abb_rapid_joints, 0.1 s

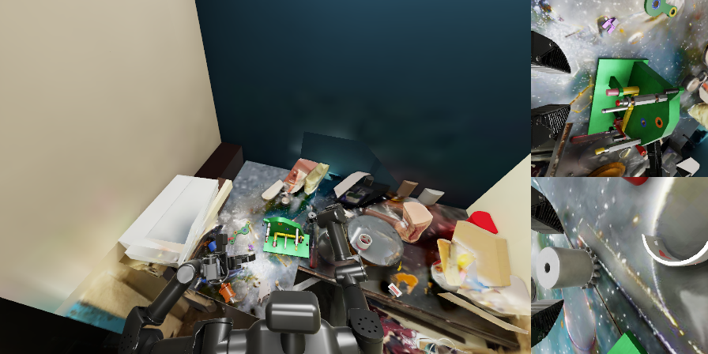R joints -59 -14 18 -63 -149 -71 -68, 674 -245 69, 46 31 -83, -51 86 5, 74. L joints -5 67 7 -135 145 46 51, 372 149 184, 47 -58 -67, -22 -81 55, 35. Camera -75 76 1192, 70 -1 -71, -2 -100 0
T_ROB_R: MoveAbsJ [-59.3,-13.7,17.6,-63.3,-148.9,-71.1,-67.9], vmax, fine, tool0;
T_ROB_R: g_MoveTo 74.3;
T_ROB_L: MoveAbsJ [-4.7,67.0,7.1,-135.3,145.3,45.5,50.6], vmax, fine, tool0;
T_ROB_L: g_MoveTo 35.3;

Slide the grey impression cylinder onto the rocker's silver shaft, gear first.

T_ROB_R: MoveAbsJ [-59.7,-13.8,18.3,-61.9,-152.5,-70.3,-64.8], vmax, fine, tool0;
T_ROB_R: g_MoveTo 75.4;
T_ROB_L: g_MoveTo 36.4;
